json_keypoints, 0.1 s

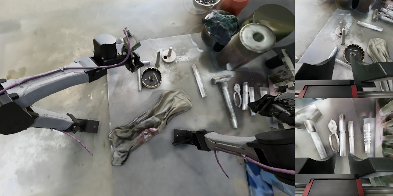R 211 -634 71, 66 -5 -75, -10 -100 -2, 40. L 371 -3 157, 53 -73 -44, -80 -60 4, 51. Camera 72 -93 654, 20 6 -98, 10 -99 -4
{"right": {"points": [132.0, -627.9, 160.9, 213.6, -604.0, 71.0, 207.8, -663.8, 70.0]}, "left": {"points": [307.7, 84.6, 209.6, 343.0, -23.8, 158.2, 399.3, 18.8, 155.6]}}

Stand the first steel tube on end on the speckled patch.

{"right": {"points": [132.0, -628.0, 160.9, 213.5, -604.4, 71.1, 207.9, -663.4, 70.0]}, "left": {"points": [305.7, 85.6, 219.5, 342.9, -22.9, 169.6, 398.7, 20.0, 167.6]}}
